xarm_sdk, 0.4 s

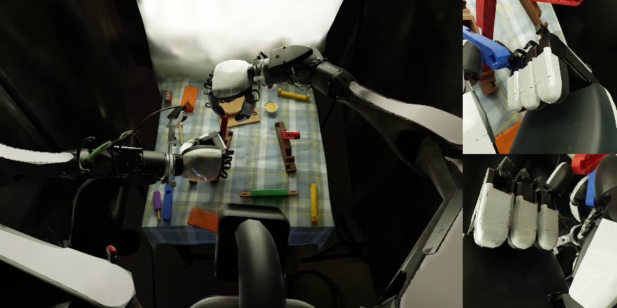R 461 41 143, -55 21 -81, -27 -96 -7, 26, tips 45 98 67, 46 46 73, 24 75 6, 38 73 -9, 50 73 -26. L 395 89 106, 56 -10 -82, -22 -97 -4, 12, tips 39 -90 69, 39 -51 72, 23 -73 11, 38 -73 -4, 48 -73 -18. Camera -12 25 755, 50 1 -86, 3 -100 1
right.set_servo_cartesian([460.8, 40.7, 143.4, -175.4, 36.0, -13.1])
right.set_gripper_position(228)
right.move_thumb(44.8, 98.1, 66.9)
right.move_index(45.9, 46.0, 72.5)
right.move_middle(23.9, 75.5, 5.6)
right.move_ring(38.2, 72.9, -8.8)
right.move_little(49.6, 72.7, -26.0)
left.set_servo_cartesian([394.8, 88.7, 106.5, -177.4, -34.6, -14.4])
left.set_gripper_position(110)
left.move_thumb(39.0, -90.5, 69.4)
left.move_index(38.9, -51.2, 71.8)
left.move_middle(22.9, -72.7, 11.3)
left.move_ring(38.2, -72.6, -3.5)
left.move_little(47.6, -73.1, -18.3)

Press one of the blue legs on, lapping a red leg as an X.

right.set_servo_cartesian([469.5, 46.2, 144.3, -174.7, 34.1, -12.3])
right.set_gripper_position(277)
right.move_thumb(44.8, 97.2, 66.7)
right.move_index(45.9, 46.8, 72.3)
left.set_servo_cartesian([394.6, 88.5, 106.4, -177.4, -34.5, -14.4])
left.set_gripper_position(0)
left.move_thumb(39.0, -90.6, 69.4)
left.move_index(38.9, -51.1, 71.9)
